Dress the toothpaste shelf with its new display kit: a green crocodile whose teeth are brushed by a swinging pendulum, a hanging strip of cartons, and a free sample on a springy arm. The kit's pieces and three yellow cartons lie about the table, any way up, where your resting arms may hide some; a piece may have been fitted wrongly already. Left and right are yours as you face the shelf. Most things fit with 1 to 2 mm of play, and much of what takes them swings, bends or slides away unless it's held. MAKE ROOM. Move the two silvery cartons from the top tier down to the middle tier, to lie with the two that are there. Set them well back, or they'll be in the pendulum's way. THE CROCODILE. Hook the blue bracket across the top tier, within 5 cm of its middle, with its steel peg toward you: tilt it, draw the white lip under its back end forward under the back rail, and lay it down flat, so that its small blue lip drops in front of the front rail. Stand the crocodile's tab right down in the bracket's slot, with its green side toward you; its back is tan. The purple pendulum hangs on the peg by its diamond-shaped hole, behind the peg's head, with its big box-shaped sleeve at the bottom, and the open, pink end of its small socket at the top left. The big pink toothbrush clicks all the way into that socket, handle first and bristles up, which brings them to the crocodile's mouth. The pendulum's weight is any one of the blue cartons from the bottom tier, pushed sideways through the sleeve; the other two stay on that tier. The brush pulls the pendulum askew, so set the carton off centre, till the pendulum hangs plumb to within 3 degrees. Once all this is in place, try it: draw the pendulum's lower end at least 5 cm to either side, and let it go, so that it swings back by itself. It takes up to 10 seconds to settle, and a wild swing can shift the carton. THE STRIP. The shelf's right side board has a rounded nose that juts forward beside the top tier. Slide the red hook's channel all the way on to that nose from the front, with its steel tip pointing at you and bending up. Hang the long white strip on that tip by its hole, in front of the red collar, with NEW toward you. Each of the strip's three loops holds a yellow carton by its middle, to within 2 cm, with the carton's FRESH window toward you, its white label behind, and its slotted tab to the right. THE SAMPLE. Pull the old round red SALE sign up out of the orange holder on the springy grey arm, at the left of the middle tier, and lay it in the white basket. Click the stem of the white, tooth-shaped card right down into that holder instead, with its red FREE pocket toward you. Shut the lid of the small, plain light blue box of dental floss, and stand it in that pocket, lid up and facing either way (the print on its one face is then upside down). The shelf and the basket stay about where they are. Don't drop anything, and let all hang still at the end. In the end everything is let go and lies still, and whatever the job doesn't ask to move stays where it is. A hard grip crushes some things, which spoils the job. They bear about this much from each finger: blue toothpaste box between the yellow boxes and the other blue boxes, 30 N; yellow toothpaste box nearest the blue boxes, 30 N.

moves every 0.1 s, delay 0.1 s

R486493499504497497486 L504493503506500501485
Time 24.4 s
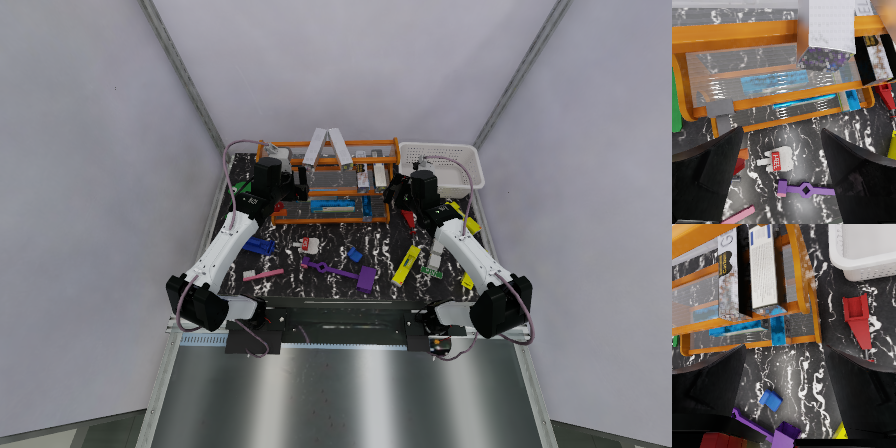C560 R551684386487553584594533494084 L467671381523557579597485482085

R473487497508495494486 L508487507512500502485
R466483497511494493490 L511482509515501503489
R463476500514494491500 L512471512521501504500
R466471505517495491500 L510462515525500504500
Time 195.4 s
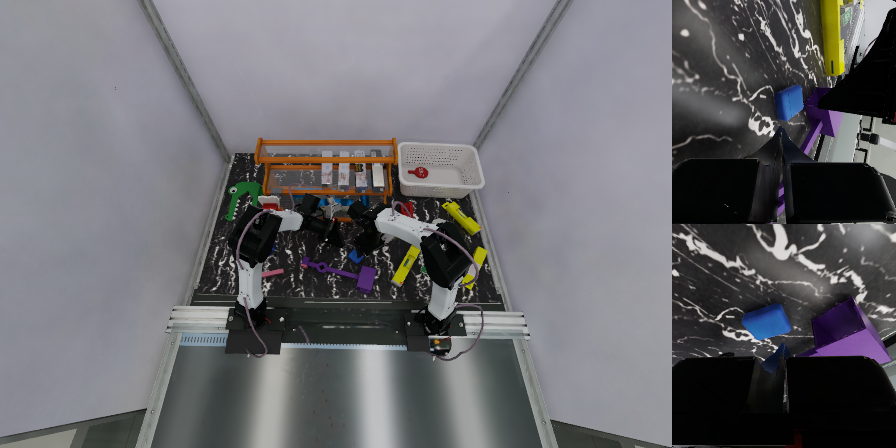C560 R525734346502600496549495413000 L505731359585550483536421450000

R498490503503500502500 L503480507505500496500
R498490503503500502500 L503486506504500497500
R499491503 L503490507504500498500
R499494502 L503491508505500498500
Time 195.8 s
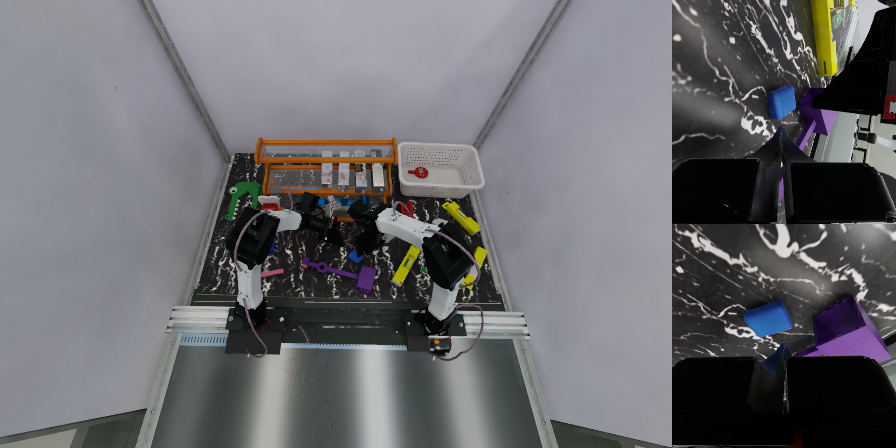C560 R525732347501600498549497413000 L505728358586548483535420450000

R500498502 L503491508505500498500
L503491508505500498500
L503491508505500498500
L503491508505500498500
L503491508504500498500
L503492508505500498500
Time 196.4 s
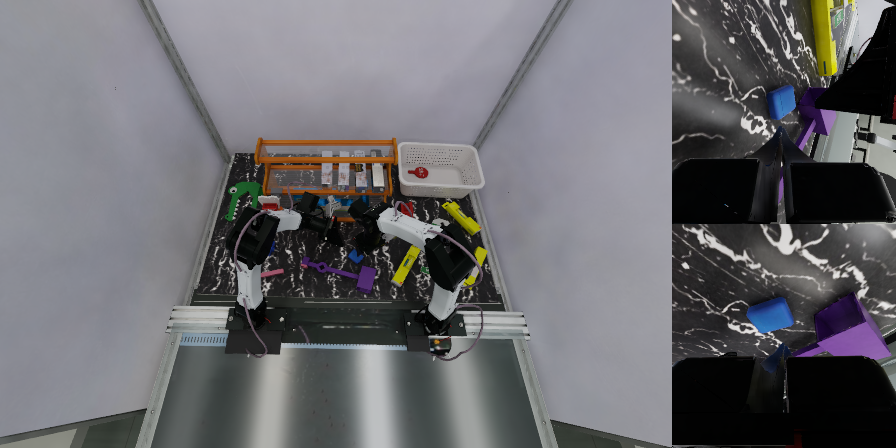C560 R524731347500600499549499413000 L505728358586548482535420450000

L503492508505500498500
L503493508505500498500
L503493508505500498500
L503493508505500498500
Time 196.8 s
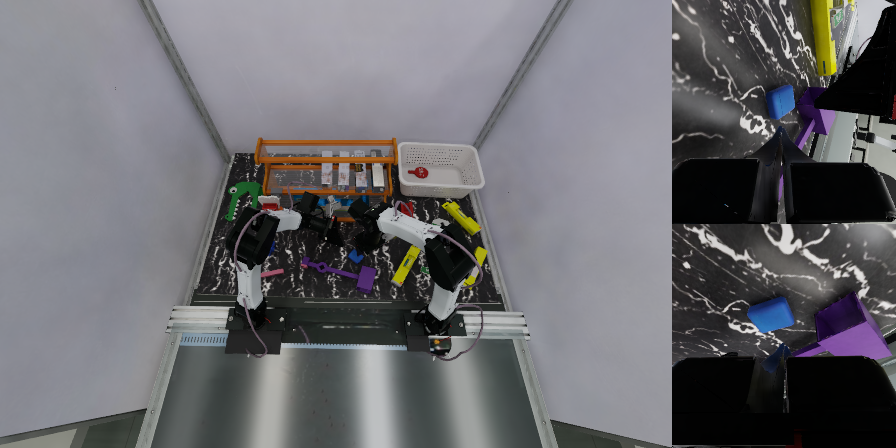C560 R524731347500600499549499413000 L505728358586548482535420451000

L503493508505500498500
L503493508505500498500
R501502500 L503493508505500498500
R501502500 L503493508505500498500
R501503500 L503493508505500498500
R501503500 L502494508505500498500
R501503500 L502495507505500498500
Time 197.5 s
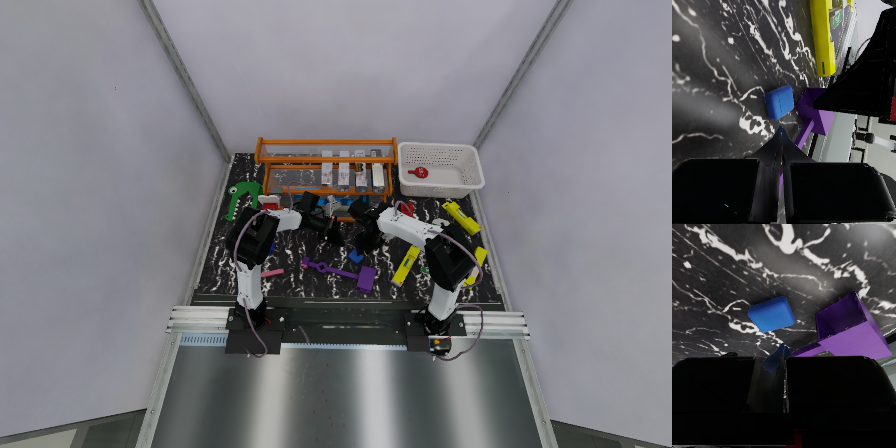C560 R524731347500600499549499413000 L506728359586548482535420451000

R501503500 L502496506505501498500
R501503500 L501496505505500498500
R501503500 L501496505505501498500
R500502500 L501496505505500498500
R500502500 L501497505505501498500
R500502500 L501497505505501498500
R500502499 L501496505505500498500
R500502499 L501496505505500498500
R500502499 L501497505505500498500
R500502499 L501497505505500498500
R500502499 L501497505505500498500
R500502500 L501497505505500498500
R500502499 L501497505505501498500
R500502499 L501497505505501499500
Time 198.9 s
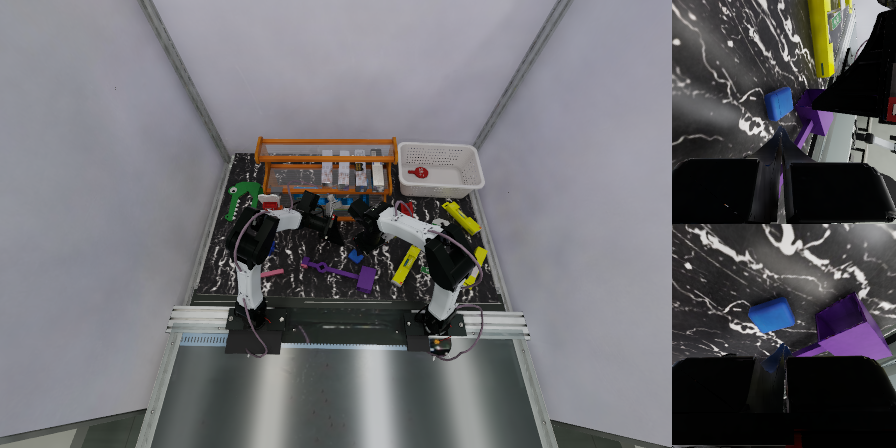C560 R524731347500600499549499413000 L506727359586548483534420451000

R500502499 L501497504504500499500
R500502499 L501498504504500499500
R500502500 L500498504504500499500
R500502499 L500498504504500499500
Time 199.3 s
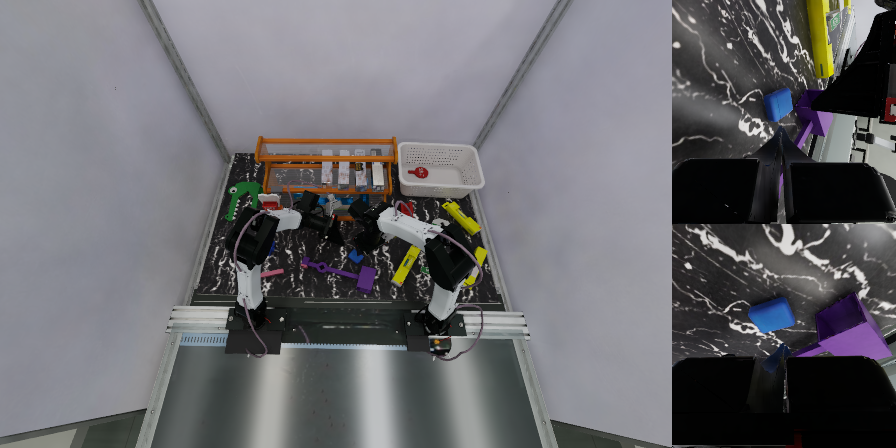C560 R524731347500600499549499413000 L506727359586547483534420450000

R500502499 L500499504504500499500
R500502499 L500500503503500500500
R500502499 L500500503503500500500
R500502499 L500500503503500500500
R500502499 L500500503503500500500
R501502499 L500500503503500500500
R513494500502497497500 L500502495501500500500
R526486500505494494500 L501503488500500501500
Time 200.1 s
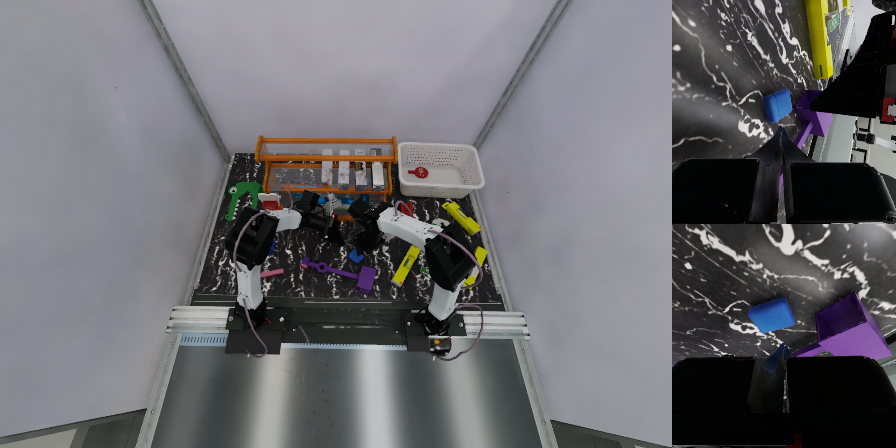C560 R524731347500600499549499413000 L506726359587547483534420450000

R538478501509491492500 L501505480498500501500
R534477499508492493500 L500509479496500502500
R537473498509490493500 L496525467486499508540
R539474498509489492500 L492542457476497513540
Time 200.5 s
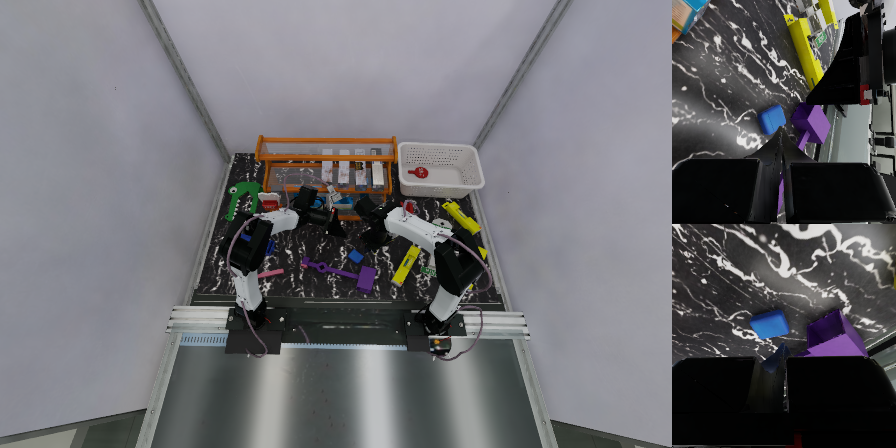C560 R531726349505600507553503415000 L508717363591542491527428436003

R546474497509488490500 L491549449470496516540
R538478497507490491500 L491545453471496516530
R538477497508490491500 L492540460471493517527
R540478496508489490500 L492538465471490518516
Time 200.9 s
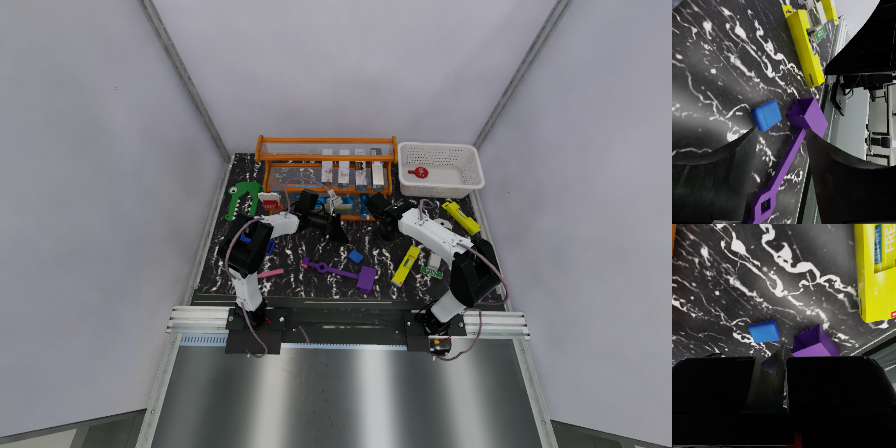C560 R541719350510598516560507420000 L509719359590543490529426439059

R546475496510488489500 L492540464469487520500
R537478497508490491500 L491542464470489519500
R537478498508489491500 L491543465469488520500
R539479498508488490500 L490544467469487521500
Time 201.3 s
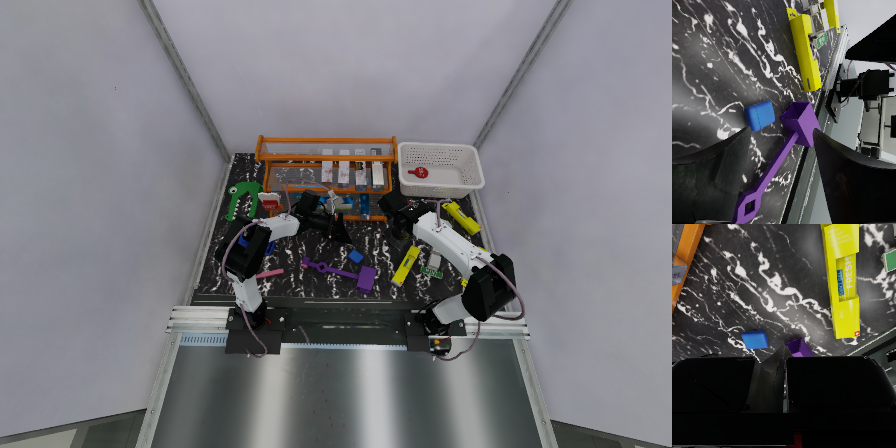C560 R551712350514596526566510426000 L510718358588546494537424447068

R545477498509487488500 L490545466467486522500
R536480498508490490500 L489544465469488521500
R536478499509489490500 L488545465468488521500
R537480499508488489500 L487546466468487522500
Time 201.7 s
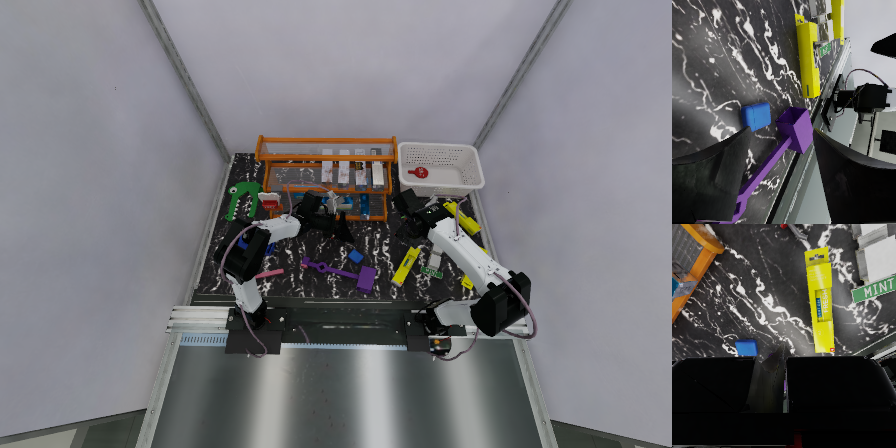C560 R561705351518592535573511433000 L511717358586551498545422456068

R544477499509487488500 L487546466467485523500
R534479500509489491500 L487544467469488522500
R533478501509488491500 L486543469470487522500
R533479503510488490500 L486542471470486522500
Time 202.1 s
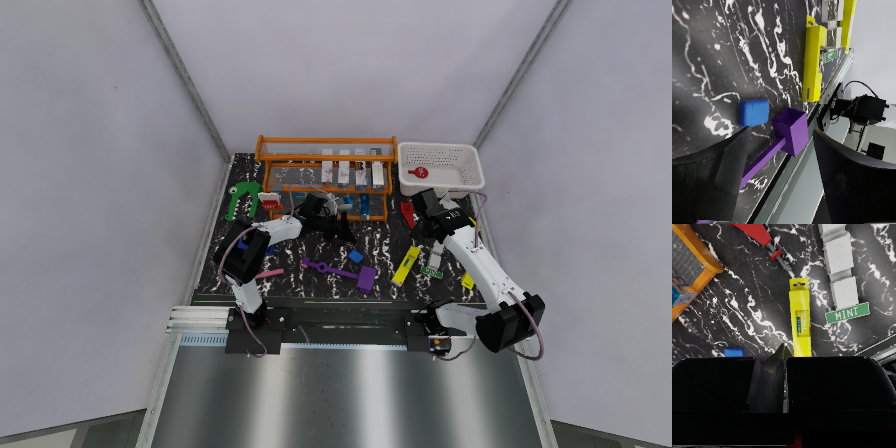C560 R572698351522587544579511440000 L512718357583556500554422469068

R539476505511487489500 L486541472469485523500
R529479505510489491500 L487539472471488521500
R528477506511487491500 L486539472471488521500
R527476507511486492500 L485540472471487522500
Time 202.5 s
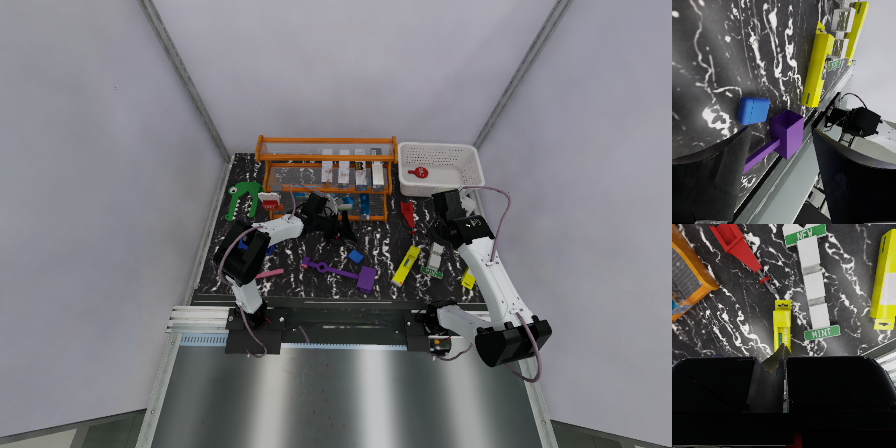C560 R583692351526582552584508446000 L512718357579562502561423481068

R533473508512485491500 L485542470469485524500
R524477507511487493500 L485542469471488522500
R521475508511484493500 L484543469471487523500
R522474510512483492500 L483544470471486524500
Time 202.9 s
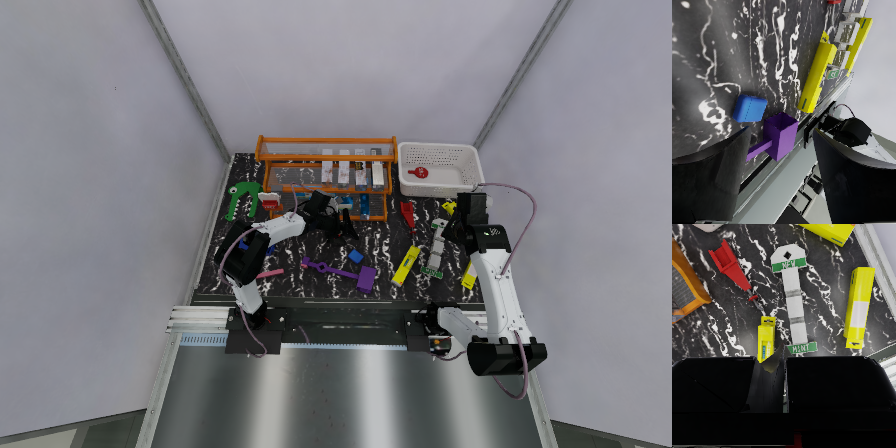C560 R593686350528576559587505452000 L513718358575566504566425493068

R530469511514482492500 L483544470470485525500
R521471511513484493500 L483544470472488523500
R516469512514483492500 L482546469471488523500
R512468514514482492500 L481549468471488523500
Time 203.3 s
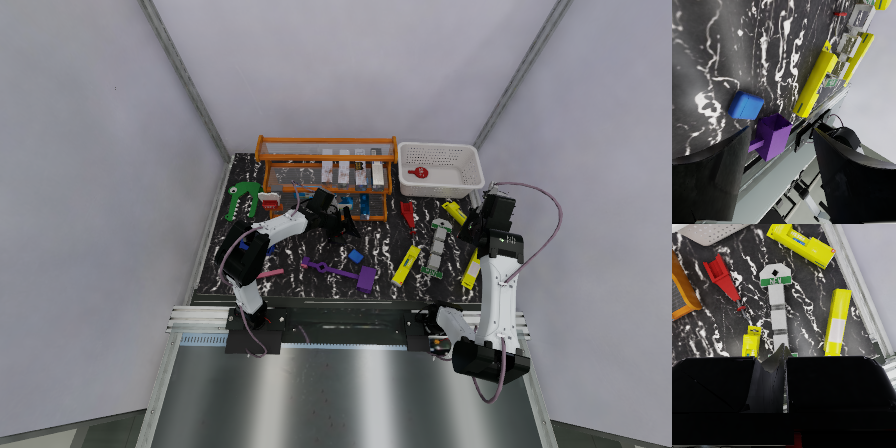C560 R603682350528571564591503458000 L514716358571571505570429504068

R515465514515483492500 L481550468471488523500
R516463513516486492500 L482551467472489523500
R510462515516485492500 L481553467473490523500
R507465515515486493500 L481554468473491522500
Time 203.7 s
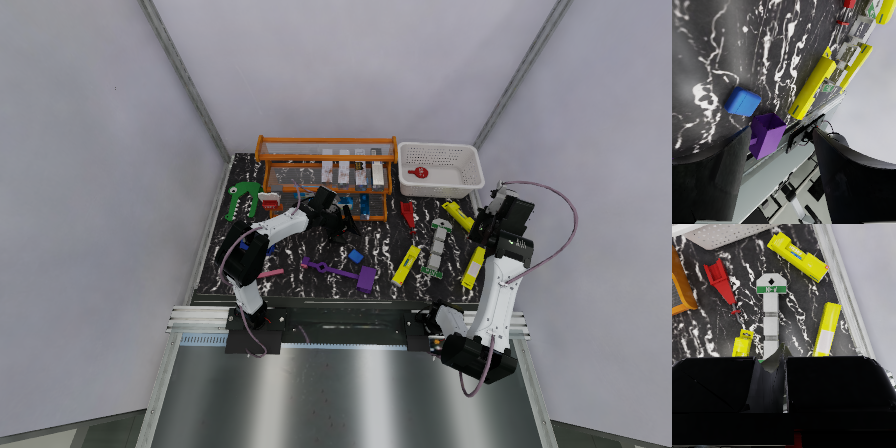C560 R609679350525568569594501465000 L514715358568574506572432514068

R503469514513488494500 L480554468475493521500
R500473513511491495500 L481555468471489525500
R498476513510492495500 L482554468468485528500
R498477512509494496500 L483553469464481531500
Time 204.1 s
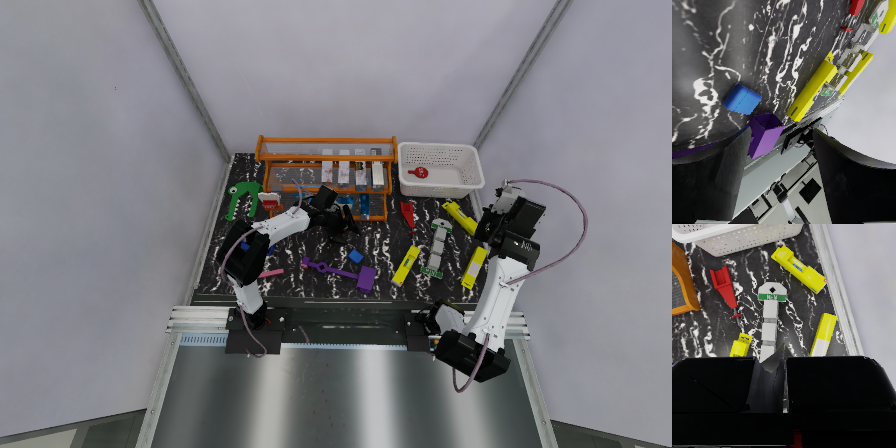C560 R610676351522564573596501471000 L515715359565576505574436521068

R499478512509495496500 L481554467462479532500
R499478511509495496500 L477556466461477534500
R499478511509495496500 L475557464461477535500
R499478511509495496500 L474556463461477536500
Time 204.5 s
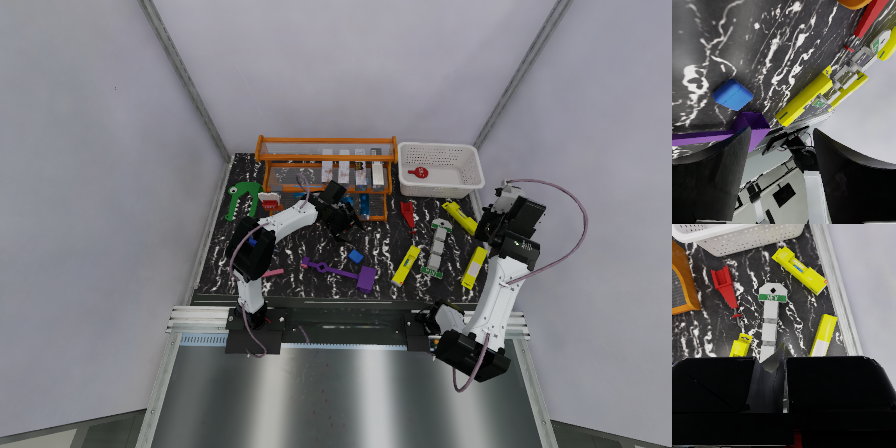C560 R610676351521564574596501472000 L518714360557582503575447541068

R499479511509495497500 L474555463461477536500
R499478511509495497500 L473554462461477537500
R499479511509495497500 L471554461465482534500
R500479511509496496500 L469554459470487530500
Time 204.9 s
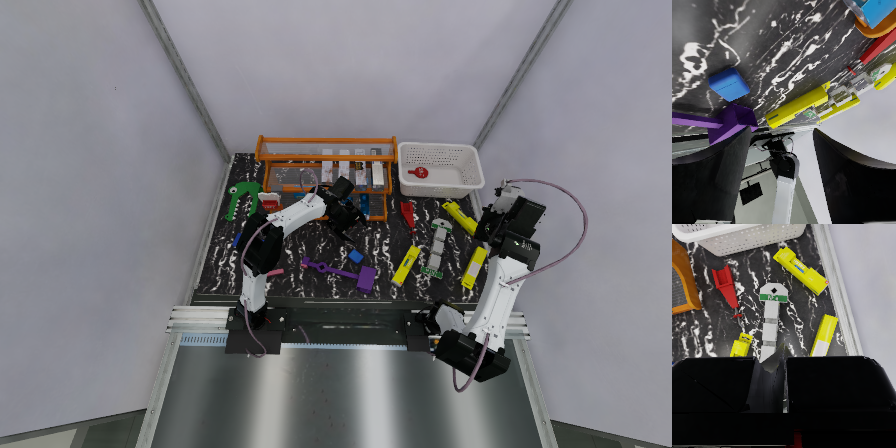C560 R610676351521564574596501472000 L520714362547588496571464561068

R500479510509496496500 L467553458474492527500
R500479510509496496500 L469550460472489529500
R500479510509496496500 L471550462473490528500
R500479510509496496500 L472549463475492526500
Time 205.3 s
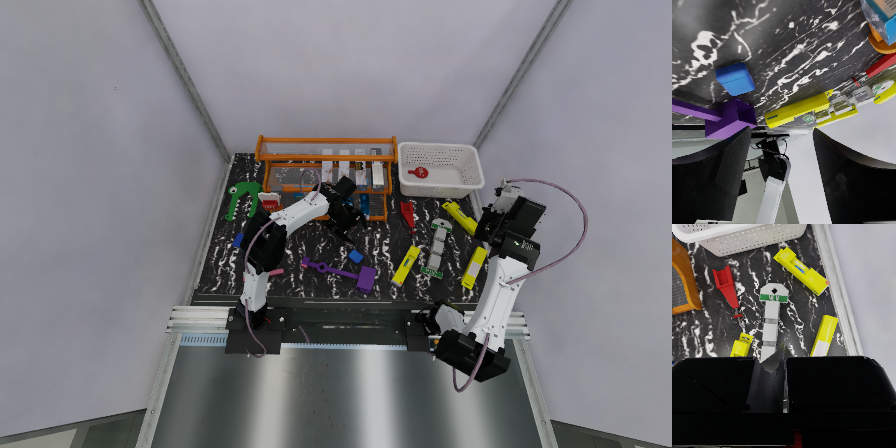C560 R610676351520564574596501473000 L520715361543590492568474569068

R500479510509496496500 L470550461477494525500
R500480509508497497500 L470549460478496524500
R500484506506498497500 L470549461479496524500
R500491503504499499500 L471549462479497523500
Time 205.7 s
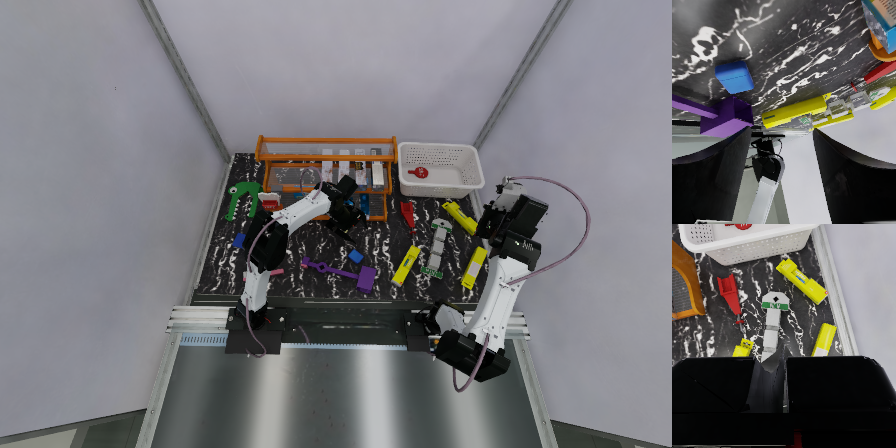C560 R610672353520559578597500475000 L520715361542591491566477572068

R499497501 L471549462479497523500
R499498500 L471548462479497523500
L471548462479497523500
L471548462479497523500
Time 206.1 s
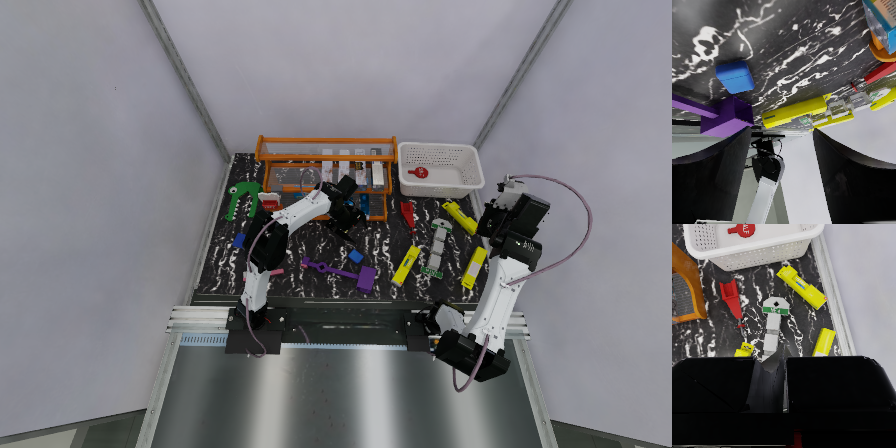C560 R610670354520558579597500475000 L520715361541591491566477572068

L471548462480497523500
L472548463480497523500
L472546464480498521500
L472542466481498520500
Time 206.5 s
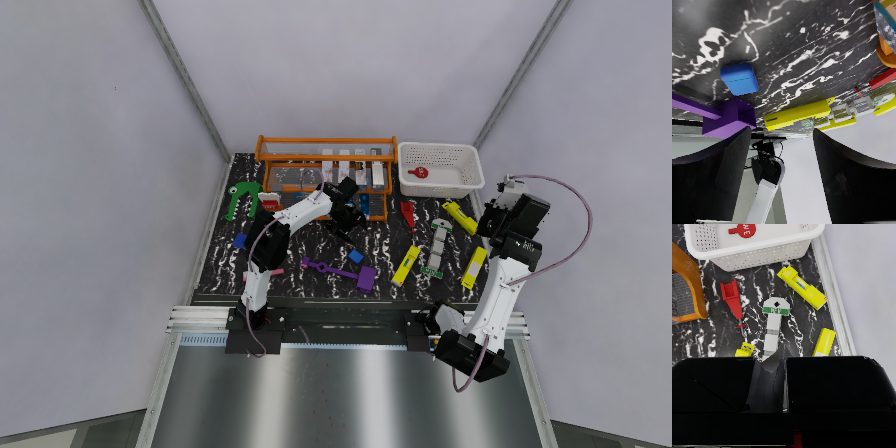C560 R610670354520557579597500476000 L520717360539592490566480573068

L472539467482498519500
L472539467482498519500
L473539467482498519500
L473539467482498519500
L473539467482498519500
L473539468482498519500
L473539468482498519500
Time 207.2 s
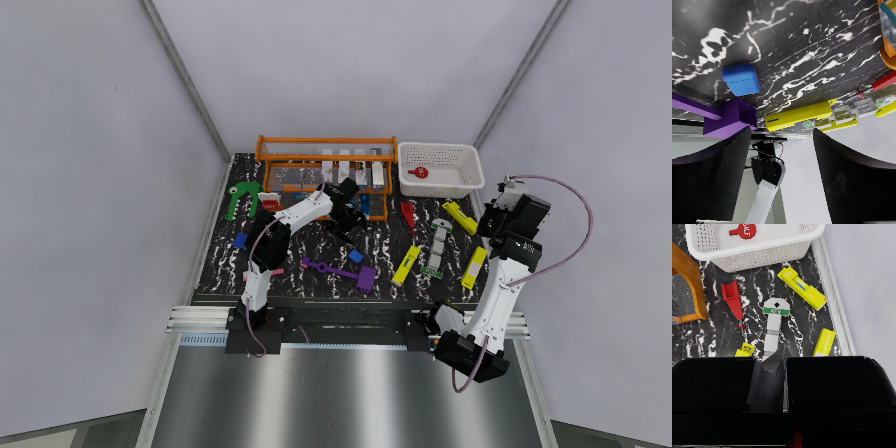C560 R610670354520557580597500476000 L520718360538592489566482573068

L474536468483498518500
L475529470485499516500
L476526471486499515500
L477525471486499514500
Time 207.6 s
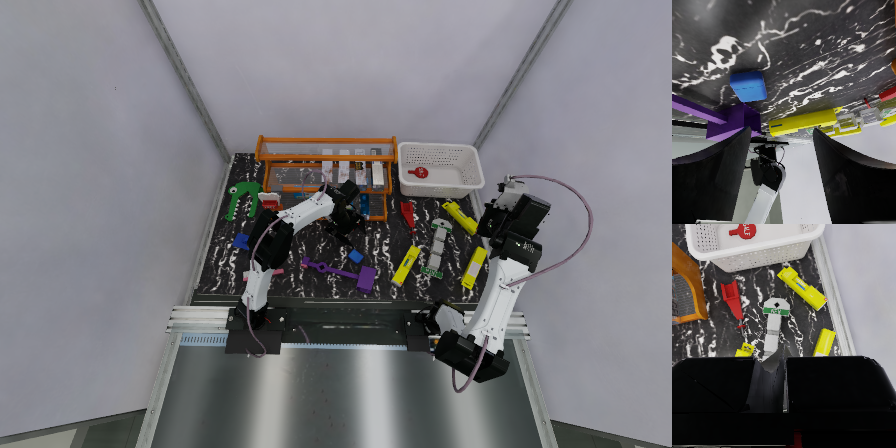C560 R610670354520557580597500476000 L519721359535593487566486574068

L474525467484499516500
L471524465483499517500
L470523463482499518500
L469523462482499518500
L469522462482499518500
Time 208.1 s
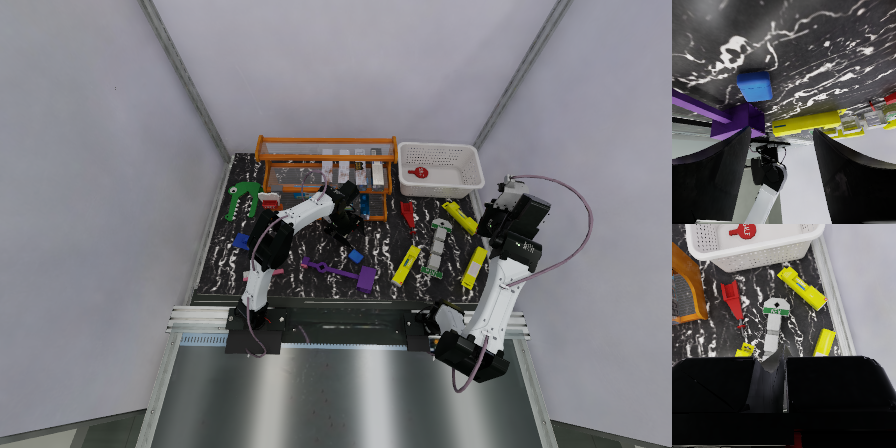C560 R610670354520557580597500476000 L518721358533593484566489574068

L469522462482499518500
L469521462482500518500
L471521464483500517500
L472520466484500516500
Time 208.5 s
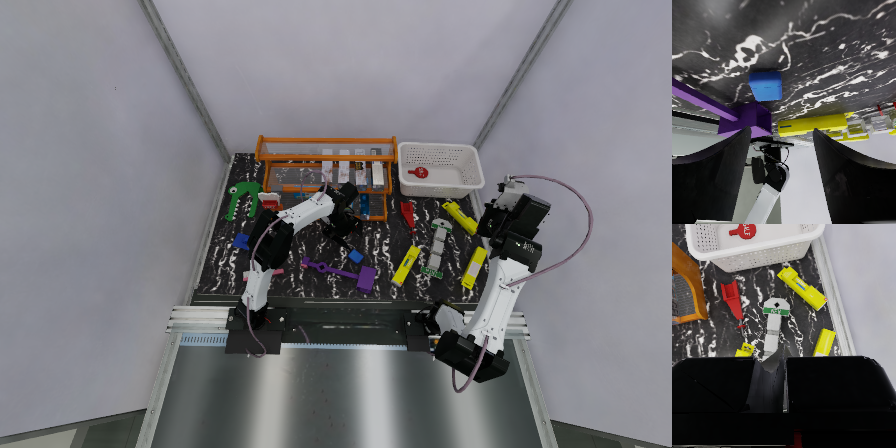C560 R610670354520557580597500476000 L516721356530594481566494575068

L474520468485500515500
L475520469485500515500
L475520469485500515500
L475519470485500515500
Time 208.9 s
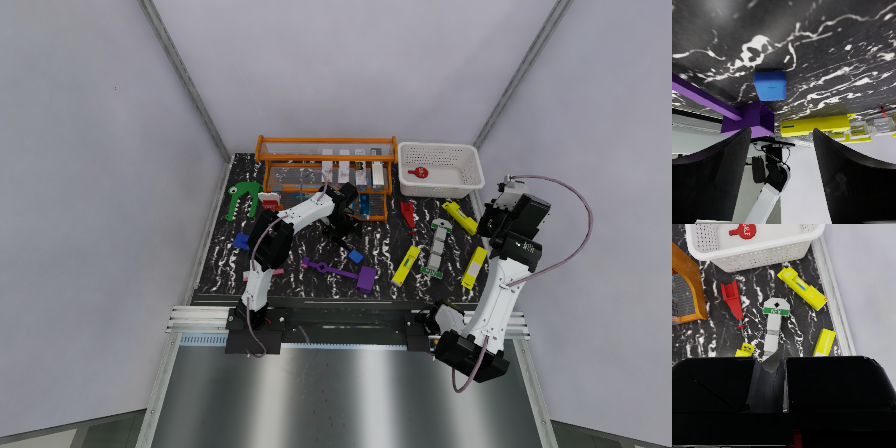C560 R610670354520557580597500476000 L515722355529594480566496575068

L476519470486500515500
L476519471486500514500
L477519471486500514500
L477519471486500514500
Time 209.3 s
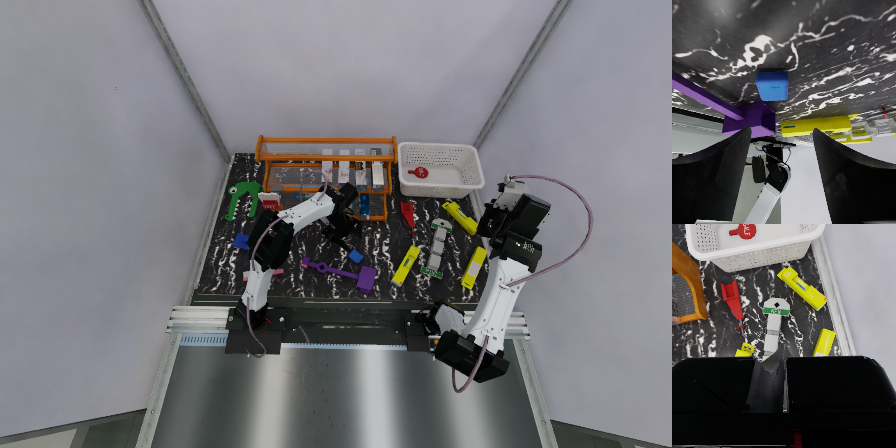C560 R610670354520557580597500476000 L515722355528594480566496575068

L477519471486500514500
L477519471486500514500
L477519471486500514500
L478518473487500514500
L480514477488499512500
L484507483491499509500
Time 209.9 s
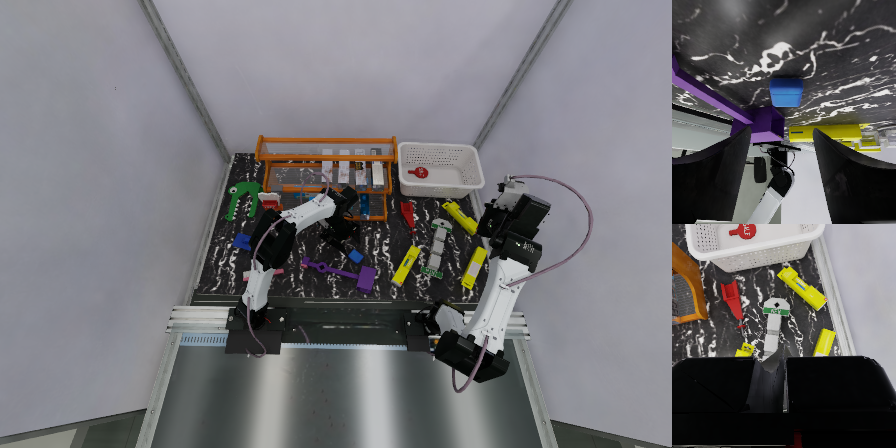C560 R610670354520557580597500476000 L513725351523594474567504574068

L487502487494499506500
L489501488494499505500
L489500489494499505500
L490499490495499505500
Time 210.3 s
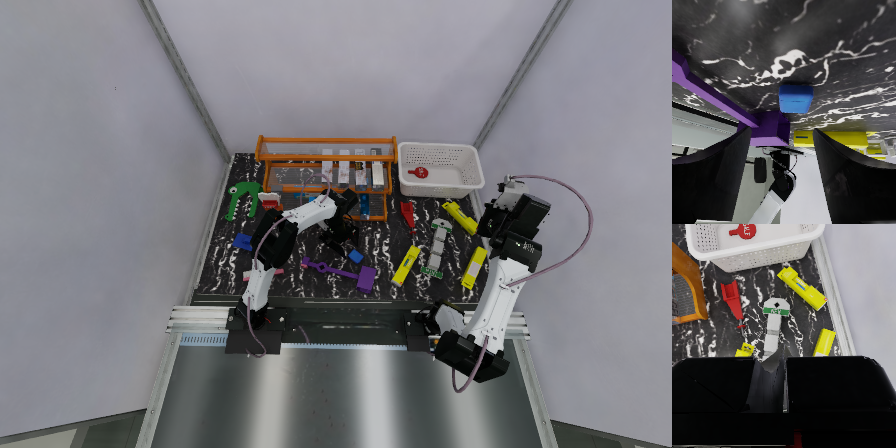C560 R610670354520557580597500476000 L512726350520594472566508574068

L490499491495499505500
L490499491495499505500
L490499490495499505500
L490499490495499504500
L490499490495499504500
L490499490495499505500
L491498491495499504500
L491498491495499504500
L491498491495499504500
L491498491495499504500
L491498491495499504500
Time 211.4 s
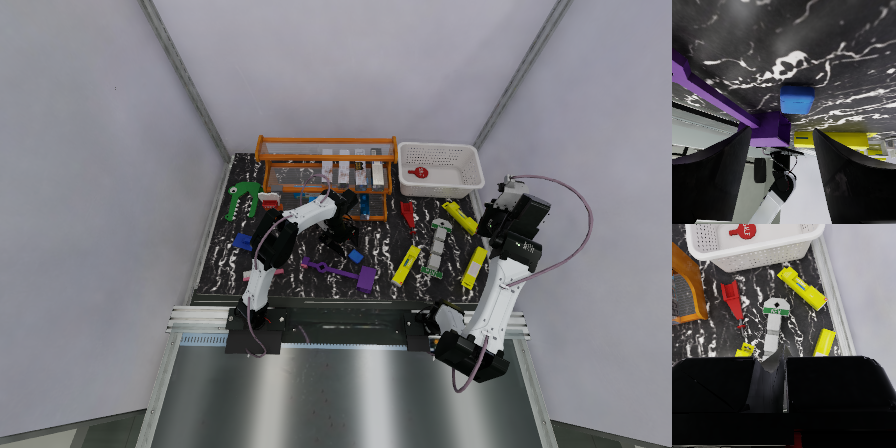C560 R610670354520557580597500476000 L512727350520594472566508574068

L492498492496499504500
L494498494497499503500
L496498496
L497498498
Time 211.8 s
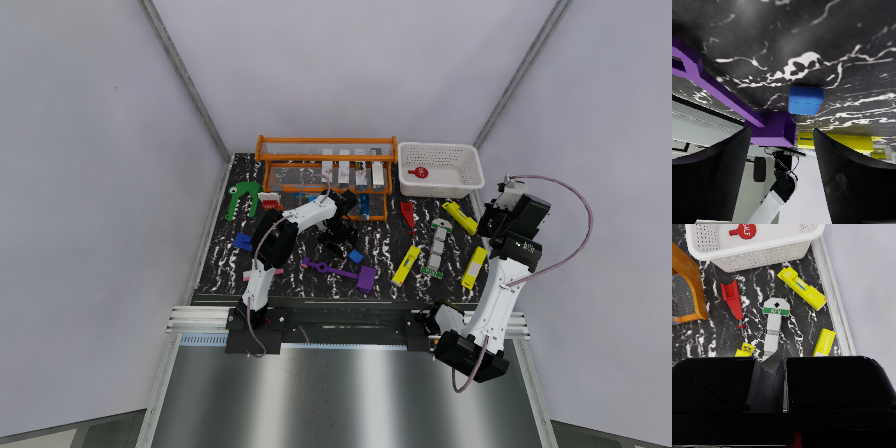C560 R610670354520557580597500476000 L510727348517594469566512574068

L498499499
L498499499
L498499499
L498499499
L498499499
L498499499
L498499499
L498499499
hold
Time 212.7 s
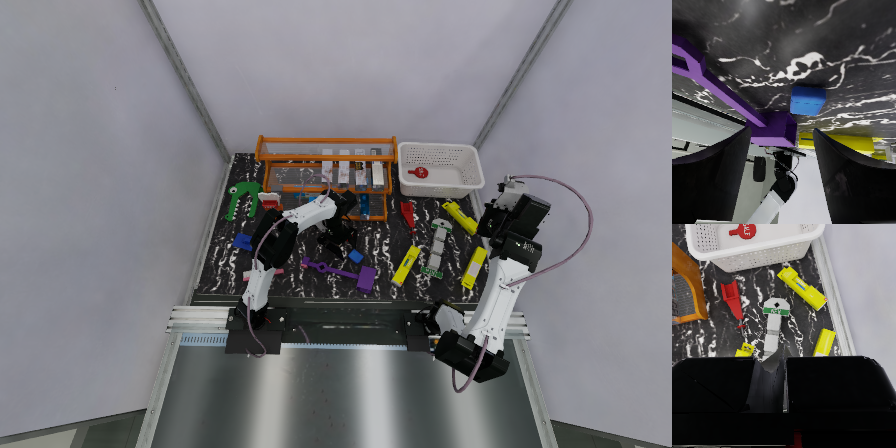C560 R610670354520557580597500476000 L510726348517593469565513575068

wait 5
L500498501
L500498501
L501498500
L501498500
L501498501
L500498501
L501498501
L501498501
L501498501
L501498501
L501498501
L501498501
L501498501
L504502503
L507505504
L509508506
L510508506
L511510507
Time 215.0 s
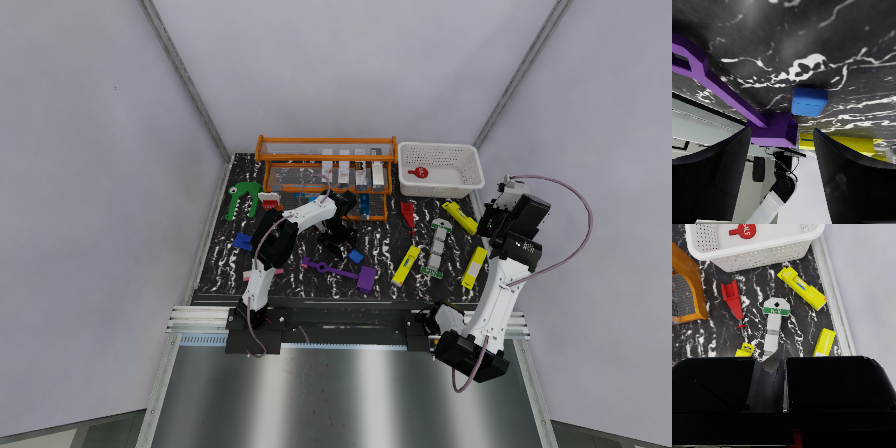C560 R610670354520557580597500476000 L510727348517593468565514575068

L511513506
L512514506
L513514505
L513513506
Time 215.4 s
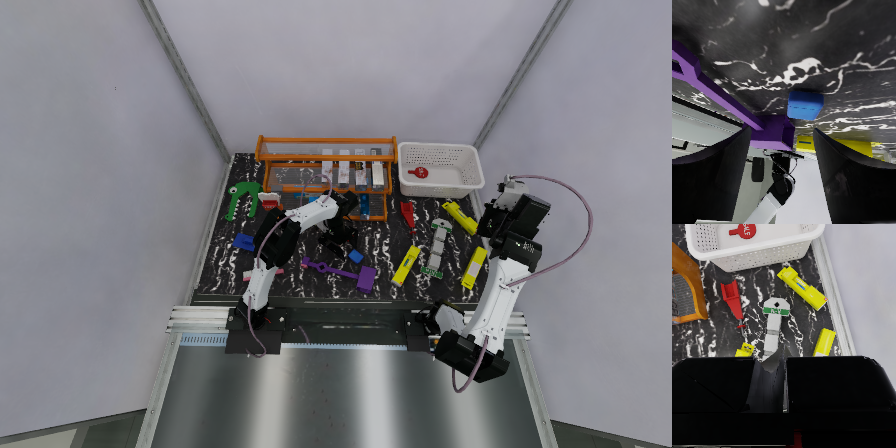C560 R610670354520557580597500476000 L511728348516593468565515575068

L512510506
L511508506
L510507506
L510507506
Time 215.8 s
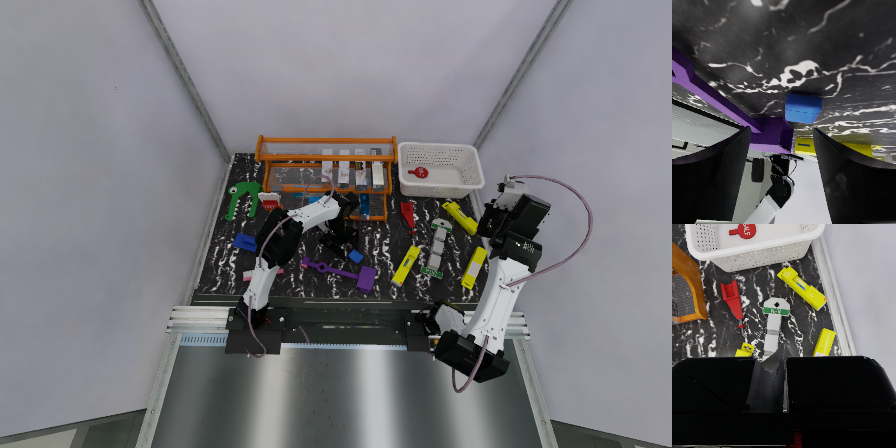C560 R610670354520557580597500476000 L512730349516593468565515575068

L509507505
L509507505
L509507505
L509507505
L509507505
L509507505
L509507505
L507507504
L505504502
L503501502
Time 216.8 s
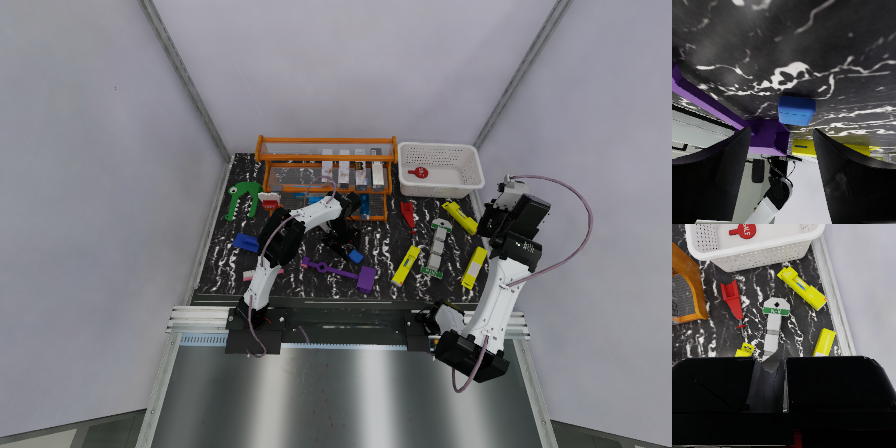C560 R610670354520557580597500476000 L513731349516593468565514575068

L502501502
L502501501
L502501501
L502501501
L502501501
L502501501
L502501501
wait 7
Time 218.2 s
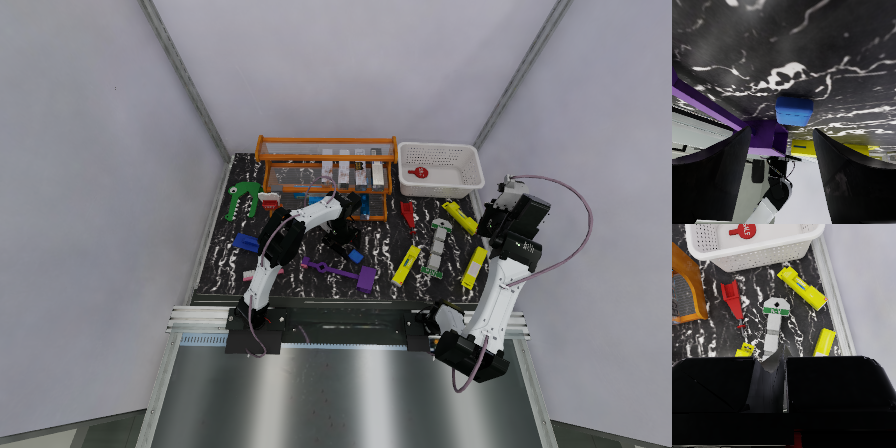C560 R610670354520557580597500476000 L514731350516594469565514575068

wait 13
L502503501
L504506502
L505509503
L506511502
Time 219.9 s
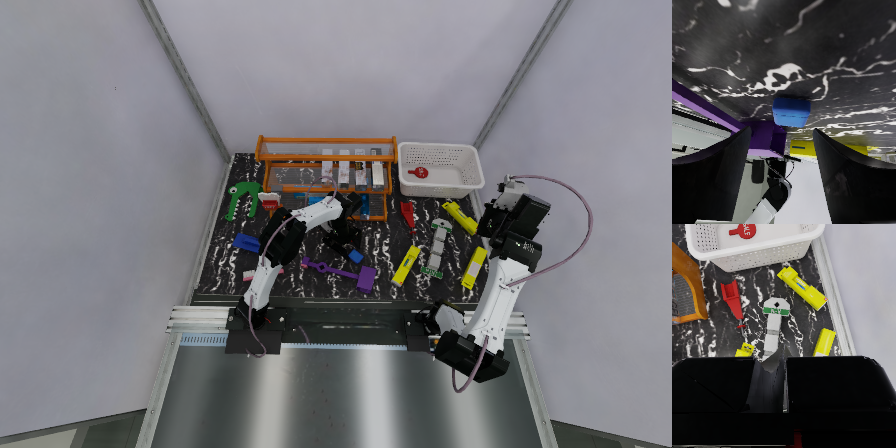C560 R610670354520557580597500476000 L514732350517594469565513575068

L505511501
L505510501
L504508501501500500500
L503508500
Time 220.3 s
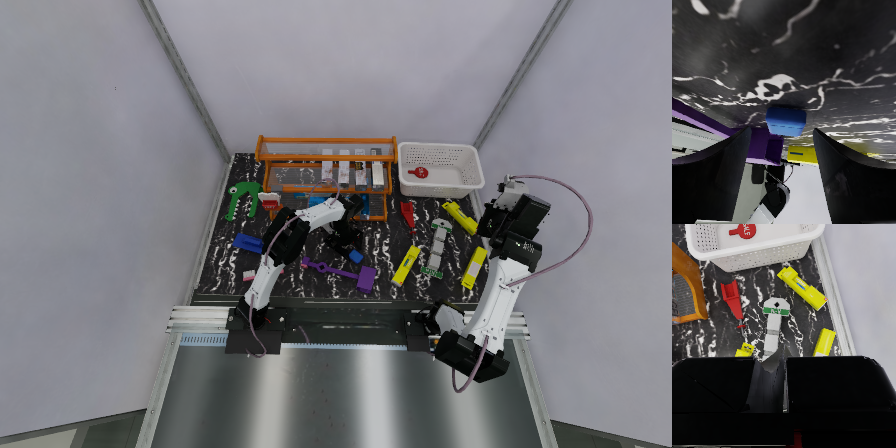C560 R610670354520557580597500476000 L516736350516594468565514574068

L502509499
L501510498
L499509497
L497508496
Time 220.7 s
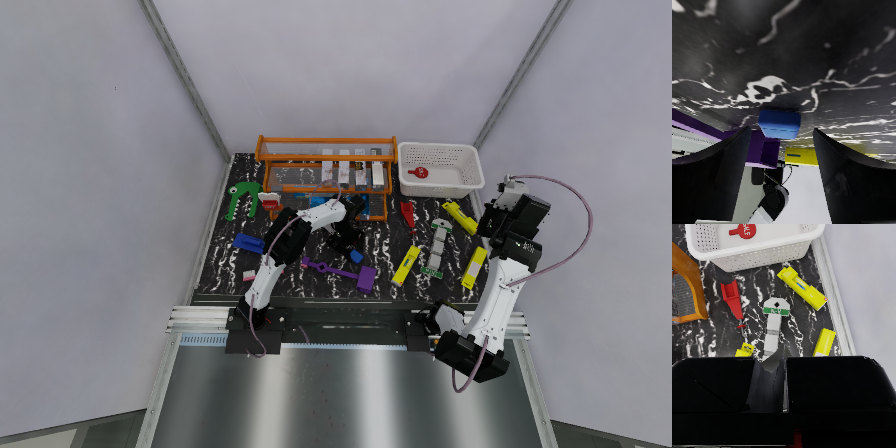C560 R610670354520557580597500476000 L518737351517594470566512575068

L495507495
L494507495
L494507494498500502500
L494507494498500502500
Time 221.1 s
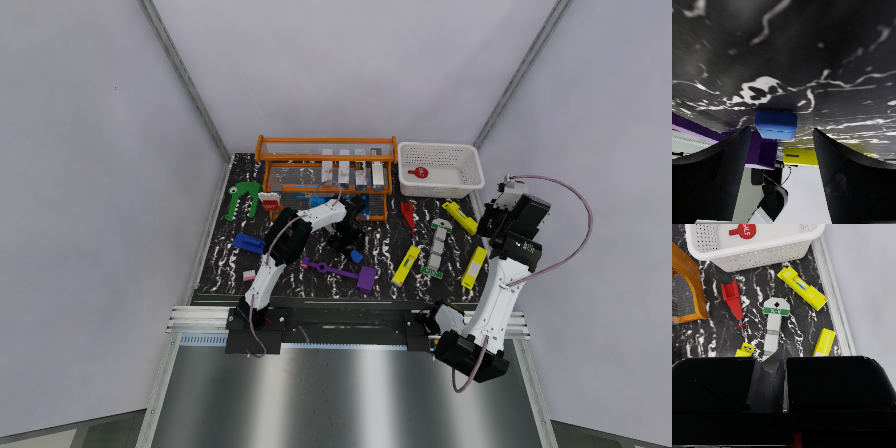C560 R610670354520557580597500476000 L518737351518594471566511575068

L494507494498500502500
L494507494498500502500
L494507494498500502500
L495505495
L497502498
L498502499
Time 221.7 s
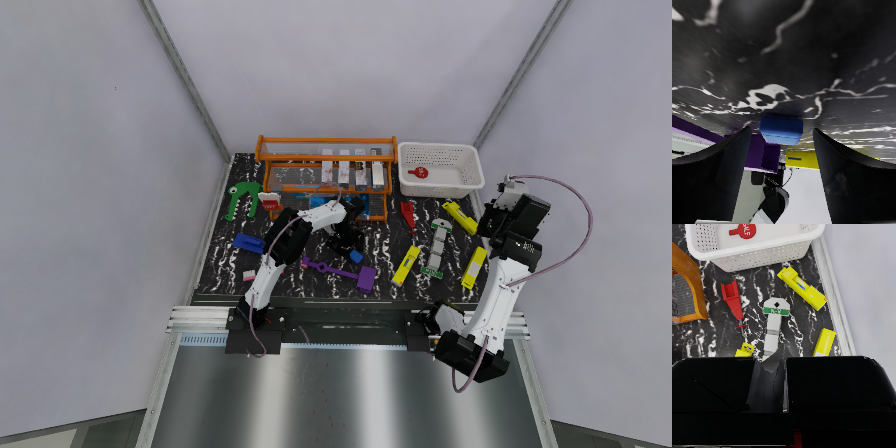C560 R610670354520557580597500476000 L517738350517594469565513575068

L498502499
L498502499
L498502499
L498502499
L498502499
L498502499
L498502499
L498502499500500501460
L498502499500500501460
L498501498499500501460
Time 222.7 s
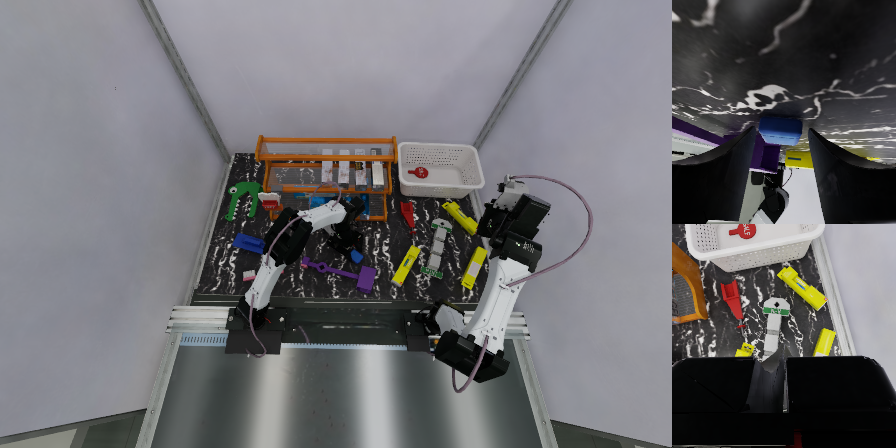C560 R610670354520557580597500476000 L517738350517594470565512575049

L498500499500500501460
L498500499500500501460
L498500499500500501460
L498500499
